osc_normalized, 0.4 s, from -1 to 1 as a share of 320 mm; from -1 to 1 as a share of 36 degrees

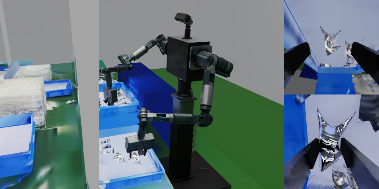R 532 -116 169, -2 12 -99, 18 -98 -13, 40. L 514 411 95, -2 -42 -91, 100 -3 0, 79. Camera 947 1675 949, -32 -88 -34, -94 34 0

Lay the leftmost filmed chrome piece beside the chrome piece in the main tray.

[0.001, 0.001, -0.013, 0.002, -0.004, 0.000, -0.31, 0.000, 0.000, 0.000, 0.000, 0.000, 0.000, -1.00]
